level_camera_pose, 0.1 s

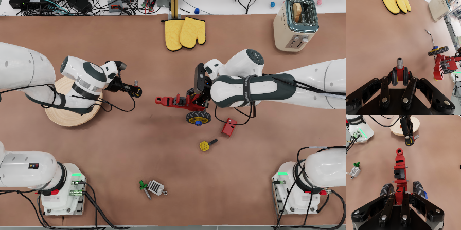R 90 872 403, -46 89 0, 8 4 100, 17. L -190 933 475, 61 79 8, 74 -54 -40, 55. Camera 1045, -1 93 36, 100 1 0
R522718351454589500508504600017 L452733369561579508574446460055

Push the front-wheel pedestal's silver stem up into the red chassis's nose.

R522716352442582503505500600000 L457727358563577506546468417015
